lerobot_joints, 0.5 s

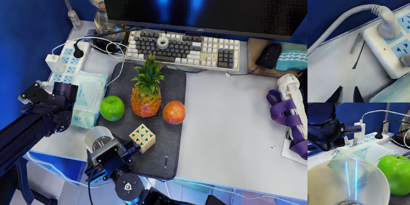R joints 58 126 61 61 21 -1, 356 135 103, 80 59 -11, 59 -81 1, 76. L joints -12 115 82 -27 -38 -55, 480 317 70, 46 52 -72, 79 -61 6, 13. Camera 139 -18 764, 47 0 -88, 1 -100 0
{"right_j1.pos": 57.8, "right_j2.pos": 126.2, "right_j3.pos": 60.5, "right_j4.pos": 61.2, "right_j5.pos": 21.3, "right_j6.pos": -0.8, "right_grip.pos": 87, "left_j1.pos": -12.3, "left_j2.pos": 115.1, "left_j3.pos": 81.5, "left_j4.pos": -27.1, "left_j5.pos": -37.5, "left_j6.pos": -54.6, "left_grip.pos": 15}

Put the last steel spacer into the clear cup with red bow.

{"right_j1.pos": 57.8, "right_j2.pos": 126.2, "right_j3.pos": 60.5, "right_j4.pos": 61.2, "right_j5.pos": 21.3, "right_j6.pos": -0.8, "right_grip.pos": 39, "left_j1.pos": -11.3, "left_j2.pos": 117.1, "left_j3.pos": 80.4, "left_j4.pos": -20.5, "left_j5.pos": -40.8, "left_j6.pos": -54.3, "left_grip.pos": 15}
